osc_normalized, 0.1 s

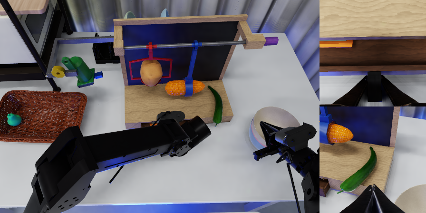R 270 -305 184, 89 31 -35, 33 -94 0, 0. L 326 -65 25, 58 4 -81, 7 -100 0, 12. Camera -4 -4 699, 55 -4 -84, -3 -100 3

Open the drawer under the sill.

[0.000, 0.000, 0.000, 0.000, 0.000, 0.000, 1.00, -0.075, -0.005, 0.004, 0.000, 0.000, 0.000, 1.00]
